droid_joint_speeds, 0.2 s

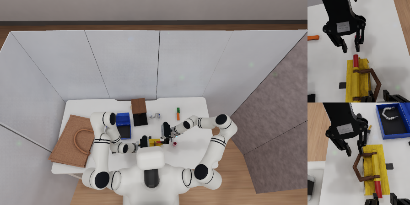R joints 74 65 1 94 -54 25 -54, 291 -84 141, 0 42 -91, 100 0 0, 28. L joints -103 -84 28 -123 10 37 76, 235 30 131, 22 -41 -89, -97 -3 -23, 25. Camera -106 12 1395, 49 -3 -87, -3 -100 2

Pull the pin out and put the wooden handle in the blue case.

[0.00, 0.00, 0.00, 0.00, 0.00, 0.00, 0.00, 0.54, -0.34, -0.17, -0.03, 0.02, -0.34, -0.08, -0.04, 0.58]
